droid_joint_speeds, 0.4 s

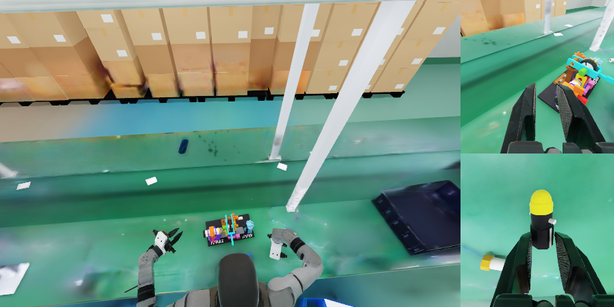R joints -50 -68 57 5 -37 -37 64, 243 -235 41, 6 -12 -99, 37 93 -9, 21. L joints 12 67 31 -4 -58 16 -55, 280 252 234, 73 -64 -23, -66 -75 0, 20. Camera -47 25 1129, 66 -4 -75, -7 -100 -1

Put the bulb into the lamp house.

[0.12, -0.13, -0.22, -0.12, 0.17, 0.42, -0.19, 1.00, 0.00, 0.00, 0.00, 0.00, 0.00, 0.00, 0.00, 0.77]
